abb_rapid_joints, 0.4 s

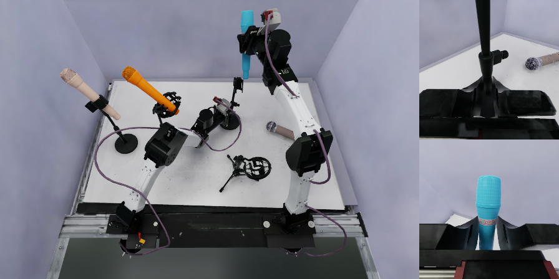R joints 15 116 121 1 -8 9, 591 -121 439, 92 38 10, 39 -91 -14, 37. L joints -36 143 87 58 11 0, 519 -102 81, 69 -72 2, -72 -69 0, 16. Camera -156 9 966, 50 0 -87, 0 -100 0
T_ROB_R: MoveAbsJ [14.5,116.1,120.9,0.7,-7.7,8.7], vmax, fine, tool0;
T_ROB_R: g_MoveTo 36.7;
T_ROB_L: MoveAbsJ [-35.7,143.1,86.6,58.1,10.8,-0.1], vmax, fine, tool0;
T_ROB_L: g_MoveTo 16.3;

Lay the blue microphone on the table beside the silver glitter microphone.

T_ROB_R: MoveAbsJ [8.3,113.2,114.0,-9.1,-20.6,-0.3], vmax, fine, tool0;
T_ROB_R: g_MoveTo 0.0;
T_ROB_L: MoveAbsJ [-35.6,143.0,86.9,59.1,10.8,-1.3], vmax, fine, tool0;
T_ROB_L: g_MoveTo 0.0;
